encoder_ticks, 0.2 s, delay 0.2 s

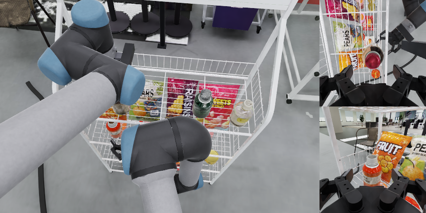R joints -158 -8 105 -261 -68 -6, 491 190 127, 69 68 -25, 70 -71 0, 82. L joints -201 -79 105 -117 -90 70, 549 186 419, 0 -1 -100, -100 0 0, 85. Camera 145 -27 1071, 47 7 -88, 14 -99 -1
249,1960,3240,-924,1276,1978,82,-233,1155,3243,718,1021,2842,85

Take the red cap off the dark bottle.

226,1926,3315,-956,1298,1967,85,-243,1176,3259,686,1021,2832,45
